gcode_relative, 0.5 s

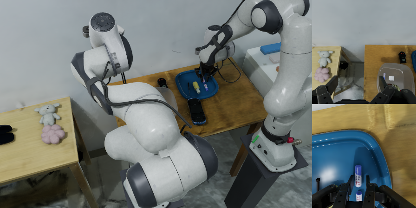R 494 -201 20, -2 0 -100, -16 -99 0, 29. L 354 361 413, 50 0 -87, 2 -100 1, 87. Camera -513 416 1164, 61 -19 -77, -30 -95 0

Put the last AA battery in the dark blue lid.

T1 G91 G1 X0.2 Y3.1 Z72.7 A0.9 B-0.3 C-0.6 S29.2
T2 G91 G1 X0.0 Y0.0 Z0.0 A0.0 B0.0 C0.0 S87.8
